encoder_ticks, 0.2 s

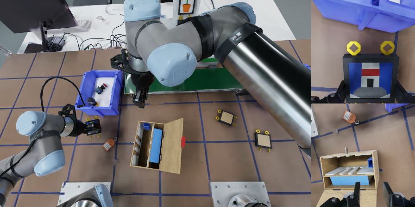R joints 118 -77 77 -84 -79 -49, 413 48 333, -20 12 -97, 95 -23 -22, 38. L joints -66 -73 -143 -48 78 16, 364 330 117, 17 -15 -97, 14 -97 18, 72. Camera 183 -26 814, 41 5 -91, -1 -100 -6
3387,1174,2922,1092,1151,1485,38,1300,1219,421,1498,2935,2232,72

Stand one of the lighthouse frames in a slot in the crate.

3332,1282,2779,1176,1293,1703,38,1227,1267,409,1606,2777,2434,60
